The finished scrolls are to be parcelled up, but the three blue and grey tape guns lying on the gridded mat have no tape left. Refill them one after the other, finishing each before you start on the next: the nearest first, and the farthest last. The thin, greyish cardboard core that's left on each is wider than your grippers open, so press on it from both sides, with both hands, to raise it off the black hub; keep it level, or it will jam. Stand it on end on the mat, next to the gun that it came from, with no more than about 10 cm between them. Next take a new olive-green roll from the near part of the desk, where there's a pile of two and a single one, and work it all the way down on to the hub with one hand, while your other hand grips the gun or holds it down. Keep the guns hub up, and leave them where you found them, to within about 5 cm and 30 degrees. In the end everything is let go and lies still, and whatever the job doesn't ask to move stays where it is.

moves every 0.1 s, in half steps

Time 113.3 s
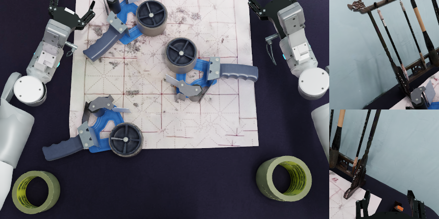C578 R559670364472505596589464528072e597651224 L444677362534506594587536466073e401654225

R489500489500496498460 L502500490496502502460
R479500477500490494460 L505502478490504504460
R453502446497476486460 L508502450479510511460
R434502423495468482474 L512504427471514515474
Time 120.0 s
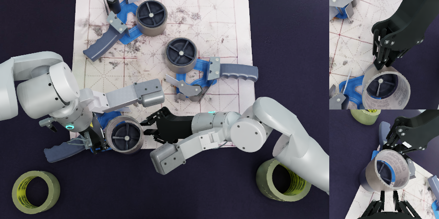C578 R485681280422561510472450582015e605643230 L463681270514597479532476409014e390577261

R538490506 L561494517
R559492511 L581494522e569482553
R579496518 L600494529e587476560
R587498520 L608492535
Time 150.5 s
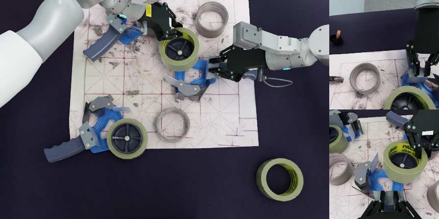C578 R525685318423563510512499599015e615611249 L507684340564577500500500400013e417618276

R504510498
R504510498
R504510498
R504510498
R504510498
R504510498
R504510498
R504510498 L502506500500500506490
R504510498 L502514500501500514490
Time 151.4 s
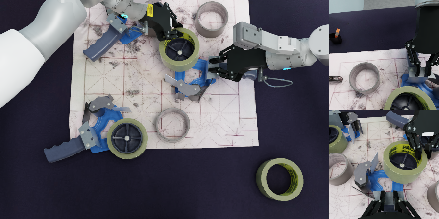C578 R525685318423563510512499599015e615611249 L507685340562579500500500400013e418617277

R504510498 L504520500501500514490
R504510498 L502522500500500510490
R504510498 L500516500500500504514
R504510498 L500506500500500500511
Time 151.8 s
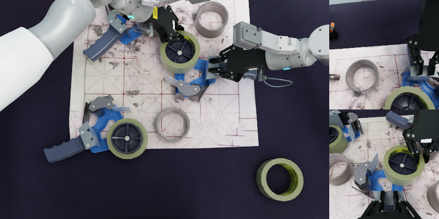C578 R525685318423563510512499599015e615611249 L508688340557582500500500400019e421617278

R504510498 L498502500500500500509
R504510498
R504510498
R504510498
R504510498 L501500520
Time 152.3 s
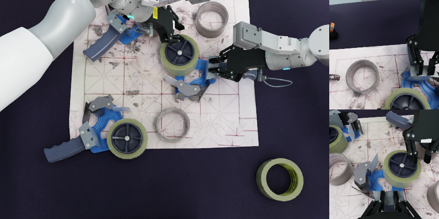C578 R525685318423563510512499599015e615611249 L508688340557582500500500400023e422617278

R504510498 L504500540
R504510498 L503502530
R504510498 L501508512
R504510498 L498518502
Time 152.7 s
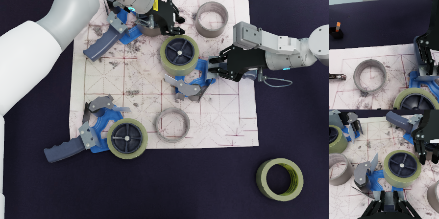C578 R525685318423563510512499599015e615611249 L508688345557582500500500400023e426616279

R504510498 L500526498
R504510498 L500520498
R504510498 L500510498
R504510498 L500510498
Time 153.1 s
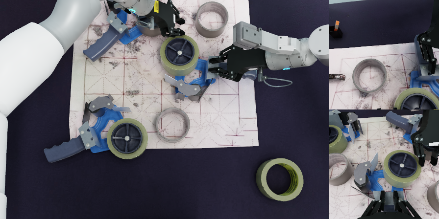C578 R525685318423563510512499599015e615611249 L508690345558582500500500400023e427617279

R504510498 L498510498
R504510498 L498510496
R504510498 L498510496
R504510498 L498510496
R504510498 L498510496
R504488498 L498494496
R504466500 L498480496
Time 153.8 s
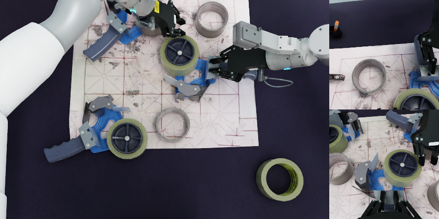C578 R526684318424564510512500599015e614610250 L509690345557582500500500400023e427616279

R482466537514492491500 L484452501498496506491
R462478576527484483500 L472432507496492508491
R441494601535478478500 L449434517493486516494
R437506611539474476500 L427446520489480525500
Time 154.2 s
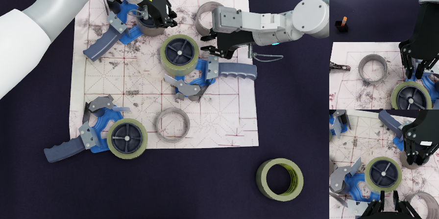C578 R520681331430570514502483598015e609609258 L503680345551586499506495400015e424611280

R431512612539472476500 L409470522487476531500
R431512614539474476500 L403488523488474533500
R437510603537476476500 L405512523488474533500
R442510593533480478500 L413528520487476531500
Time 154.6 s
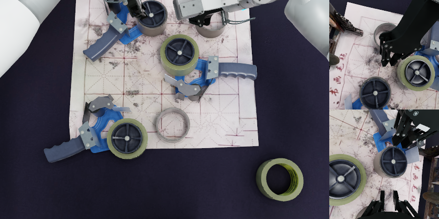C578 R507684356441577524476456586015e587609274 L482678349529596497528489405015e425603282

R457506564521486485500e419508530 L437536515491482522500
R470506540514490491500e445510517 L456534510495488514500
R485504519506496498500 L480522503496494506500e516494503
R496502506 L492510500e510492502
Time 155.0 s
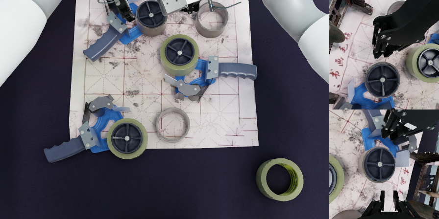C578 R502684363444578527469450581015e576610278 L475684351521598495536487408015e429603282

L492498504
hold
hold
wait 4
R500520498 L502520500
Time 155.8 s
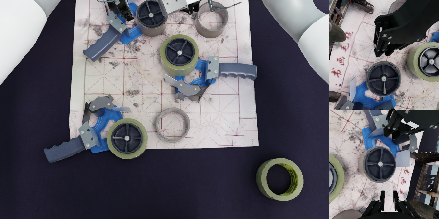C578 R502685363444578527469450581015e576610277 L474684351521598495536488407015e430602283

R500538496 L504538500
R494554490 L510552498
R488556491 L512556499
R486544491 L510544500
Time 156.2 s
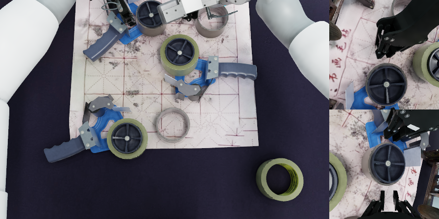C578 R502693363444578528469449581015e573614277 L475692352520598495536488407015e433607282

R488532493 L508530498
R488514495 L506514500
R488506493 L508506500
R484502493 L514502503
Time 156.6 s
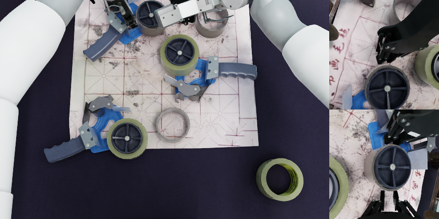C578 R500697362444578528469450581015e571616277 L476696352520598495536488408015e436609282

R477502489 L520502505
R482502491 L516502501
R486500491 L512500499
R483500489 L512500497e512496501
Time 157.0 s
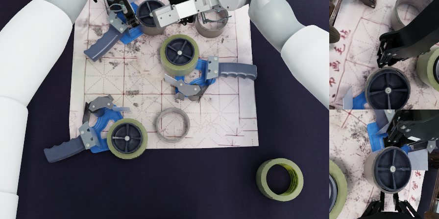C578 R500697362445579528470450581015e571616277 L477696353520598495537488408015e440609282

R483500489 L514500497
R483500489 L512498499
R483500489 L512498499
R483500489 L512498497
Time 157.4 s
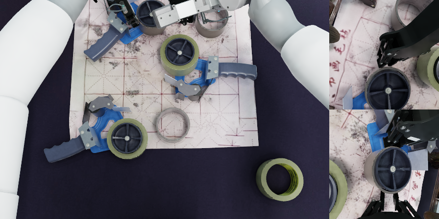C578 R500697362445579529470450581015e571616277 L477696353519598495537488408015e440609282

R483500489 L514498497
R483500489 L514498497
R481494489 L516498499
R479488489 L518498501
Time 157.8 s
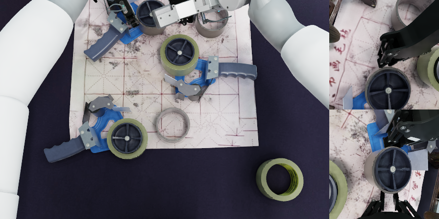C578 R500697362446579529470450581015e571615277 L477696353519598495537488408015e441609282

R482486491 L518496501
R482484491 L520492499
R482478491 L520482499
R484470491 L520474499
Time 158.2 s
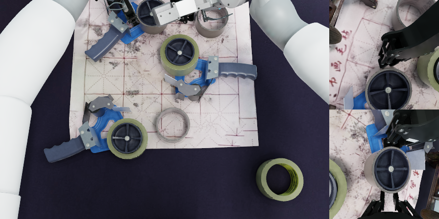C578 R500694362446579528469450581015e572614277 L477695353519598495537488408015e441608282

R482462491 L520464499
R482456491 L520460499
R482450491 L520452499
R482446491 L518450499
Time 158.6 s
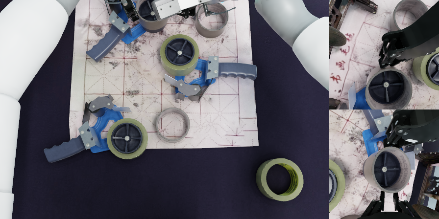C578 R501688362446579528469450581015e575611277 L477689353518598495537489408015e439604283

R480446491 L518450499
R480448491 L518450499
R480466491 L518468497
R480484491 L518484497
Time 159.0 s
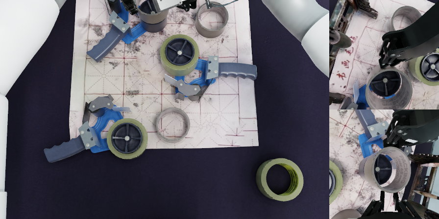C578 R501680363446579529469450581015e578607278 L477681354519598496537489408015e436600283

R479494489 L518494495e510492502
R479494489 L518496495e510492502
R479494489 L518494497
R479494489 L518496497
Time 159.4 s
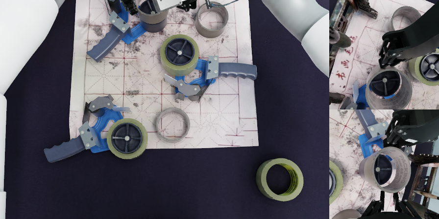C578 R501680362446579529469450581015e578607278 L477681353519598495537488408014e435598283

R482494491 L518496497
R482494491 L518496497
R473490475 L511490481
R466484460 L504486466
R451478430 L489476438
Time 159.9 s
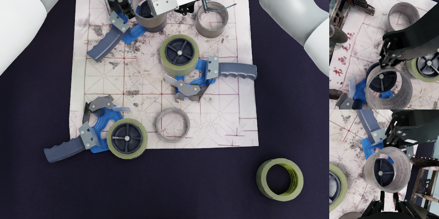C578 R498679358446579529470450581015e581607277 L475680349518598496538489408014e427597282

R441474409 L480472415500504496500
R435480395500496504500 L473476403500506496500
R435488393500496504500 L473482399500506494500
R435494391498494504500 L473488399498504494500e405486451
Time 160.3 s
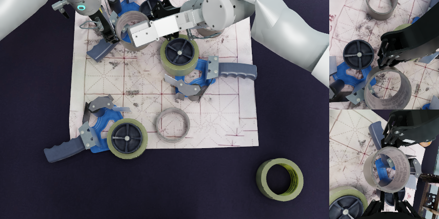C578 R490676343446579530471449581015e587606274 L467678333518598496537489408014e407594276

R436498389498494504500 L473490401498504494500e417486448
R441512403498494504500 L476504419
R450528416496492504500 L483520435
R465554444496494502500e490542494 L498546462
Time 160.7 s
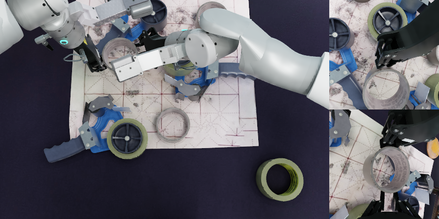C578 R482680326446579530471449581015e588610273 L459681316518598495537488408014e393594266

R474570463498494502500e486548493 L507566482
R481574475496496504500 L514570491
R481570481496496504500 L516566495e515520511
R483548485 L518546499e515506511
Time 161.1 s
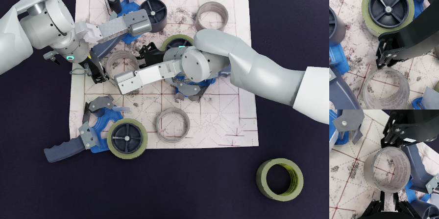C578 R481695324446579529471450581015e586617271 L458695314519598494537488408014e393600266

R483528483 L514524499
R483508487 L516506501
R483500487 L516500501
R483498485 L516498501
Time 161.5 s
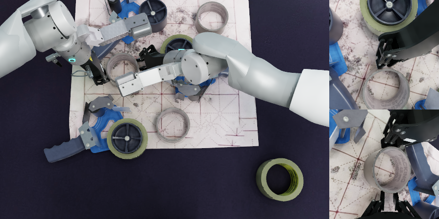C578 R481697325445579529471450581015e585619271 L458698314518598494537488408014e394600267

R483498485 L518496501
R483498485 L518496499
R483498485 L516496499
R483498485 L516496499
R483498485 L518496499
R485498487 L514496499
R489498489 L512496497
R496496494 L506496496
R502496500 L500496494
R506466510 L496470496
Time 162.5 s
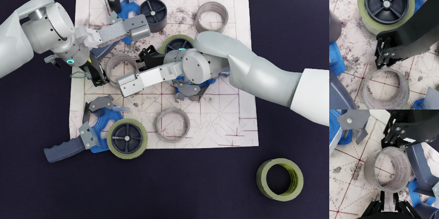C578 R480697324444578528470450581015e585618271 L458698314520598494536488407014e393600266

R509438518 L494444500502500498500
R521416511500502500523 L503422530513488487500e471466473
R532414496498502500523 L515412555523478475500e462478462
R556430465492504502515 L518436581534470466500
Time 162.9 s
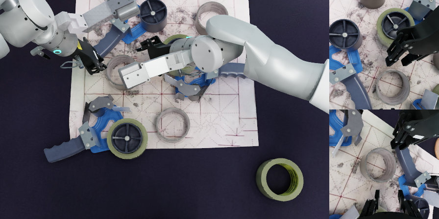C578 R485682322444579525470452582036e593611270 L459682321532594509544494410014e387596260

R577444442488506503500 L523464595538466460500
R594464423486506503500 L522490591536462456500
R598470419486506505500 L523498593538462456500
R604482413484506503500 L518506577530468464500
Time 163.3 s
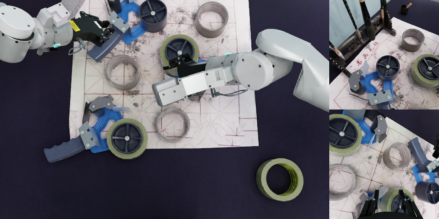C578 R502674306442580518473460588037e610606256 L464678342551574544565501424014e382605254

R604488413482506503500 L515508561525472471500
R604494411482508503500 L510506534513486483500
R606500411484508503500e566478375 L506510502502498494500
R606504407482508503500
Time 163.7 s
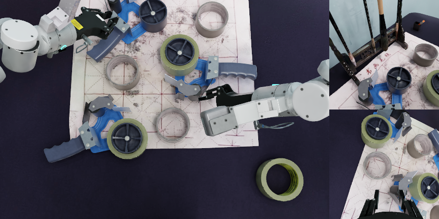C578 R519673289440579511476469592037e623602238 L466679348553565555572500430014e382609253

R606504409482508501500
R606502409482508501500
R606504409482508501500
R606512411482510501500
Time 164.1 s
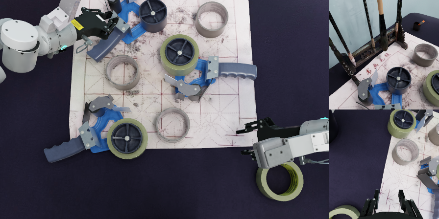C578 R539673270439579503479480596037e630594211 L466679348553564555572500430014e382609253

R602520409482510501500
R600534409482510501500
R600542413482508501500
R594550417482508501500
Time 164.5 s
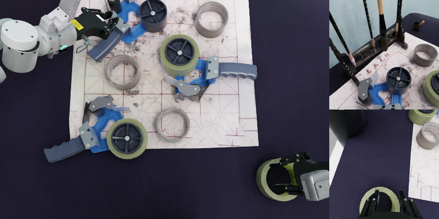C578 R559679250436577495484492598037e627584192 L466679348553564555572500430014e382609253

R586552424484508501500e489464483
R561540445488506499500e494472498
R542526464490504496500
R521510487
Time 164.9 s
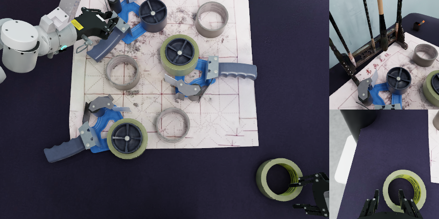C578 R570686240436576492487499599037e626580190 L466679348553564555572500430014e382609253

R512506495
R504502498
R504502498
R504502500
R504502500
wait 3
R490512494 L506512506
R480524491 L512526509
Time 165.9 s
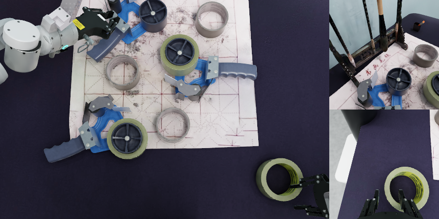C578 R570688239437577492487500599037e626580191 L467680349554564555572500430014e383610254

R478534491 L510536507
R482540493 L506540504
R490534496 L502530502
R496524496 L498522500
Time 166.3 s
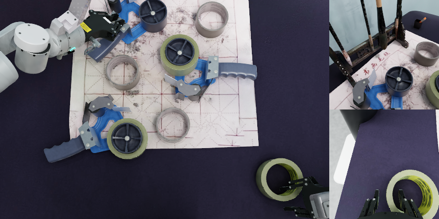C578 R567695238436577492487500599037e627583195 L469685350554564555572500430014e385612256

R498512500500500500462 L496512500
R498504500500500502462 L496512496
R498500502502500502475 L496510494
R500500500500500500487 L496510494
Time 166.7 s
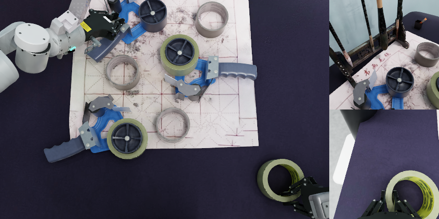C578 R567696238436576492487500599013e628583196 L469685350554563556572500430014e385613256

R500500500500500500487 L496512494
R500500502500500500487 L496510494
R496474508 L496510494
R491446514 L496510494
R467426554502504502490 L498510494
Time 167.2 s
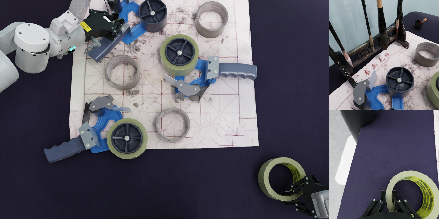C578 R566691239436576491487501599013e627582194 L469685350554563556572500430014e385613256

R446420585502506504490 L498510494
R433422601504504506490 L496510494
R431428602506504506490 L496510494
R427444606504504508490 L496510494
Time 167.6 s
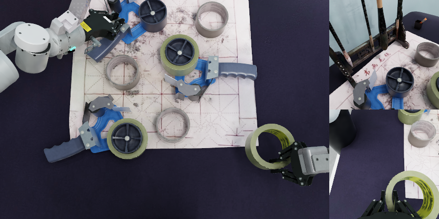C578 R555677257434575495493501600013e628586198 L469685350554563556572500430014e385613256

R425456608504504508490 L498510494
R423472612504504506490 L498510494
R420482616504504506490 L496510494
R418490616502504508490 L496510494
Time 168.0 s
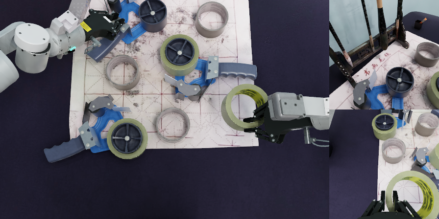C578 R539671281431572499499500600013e628597220 L469685350554563556572500430014e385613256

R416492616502504508490 L496510494
R416494616502506508490e459562608 L498510494
R416492616502506508490e449562603 L498510494
R415496612500506508490 L496510494
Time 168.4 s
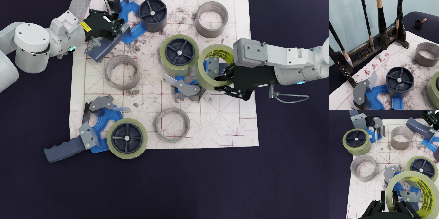C578 R524671305428570503504500600013e620608241 L469685350554563556572500430014e385613256

R416496614502506508490 L496510494
R414496616502506508490 L496510494
R416498616502506506490 L498510494
R416502614502506506490 L498510494
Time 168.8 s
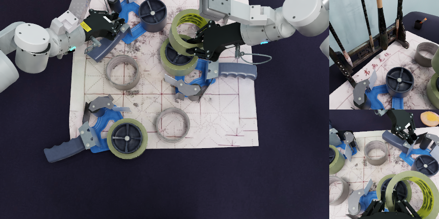C578 R509673328426567507510500600013e605615259 L469685350554563556572500430014e385613256

R415504612500506508490 L496510494
R419512594500504506490 L496510494
R424516576502504504490 L496510494
R442518539 L498510494
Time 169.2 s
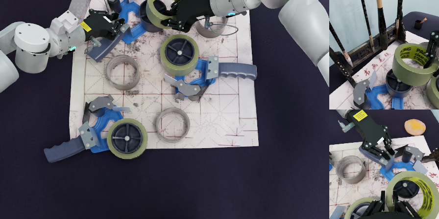C578 R495676346424565511514500599013e587618271 L469685350554563556572500430014e385613256

R459516514 L498510494
R480508505 L496510494
R492502502 L496510494
L496510494
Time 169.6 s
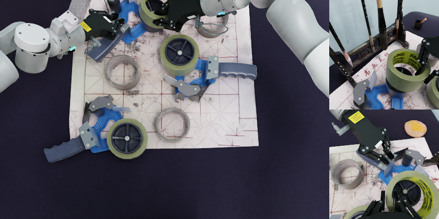C578 R492678347424565510514500599013e582619272 L469685350554563556572500430014e385613256

L498510494
R498496500 L498510494
R498496500 L496510494
L496510494
L496510494
L498510494
R496504502 L498510494
R492508502 L496510494
R492510500 L496510494
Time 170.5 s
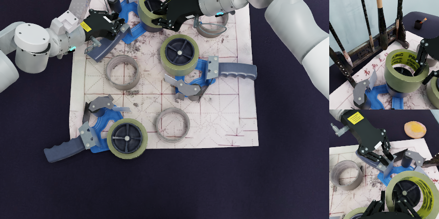C578 R491678347424564511514499599013e581619273 L469685350554563556572500430014e385613256

R492510500 L496510494
R492512502 L498510494
R492510500 L498510494
R490510500 L496510494
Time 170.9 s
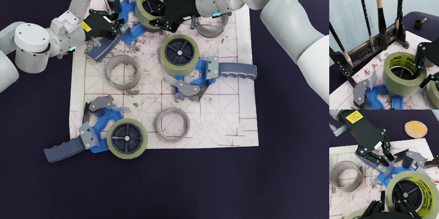C578 R489680347424564511514499599013e580620273 L469685350554563556572500430014e385613256

R488510501498500498490 L496510494
R492508500 L496510494
R494510500498500490490 L498510494
R494512500499498484490 L498510494
